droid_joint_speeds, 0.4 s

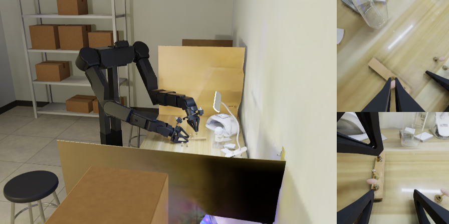R joints -42 -3 43 -38 -23 12 7, 621 87 18, 69 61 -38, 66 -75 -1, 61. L joints 42 5 -1 55 -2 -4 -67, 643 143 67, 51 -6 -86, -12 -99 0, 6. Camera 1806 -1099 797, -71 62 -34, 66 75 0

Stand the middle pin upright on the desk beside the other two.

[0.07, 0.05, -0.01, -0.11, 0.01, -0.01, -0.15, 0.39, 0.01, 0.00, 0.00, 0.03, 0.01, 0.01, -0.05, 1.00]
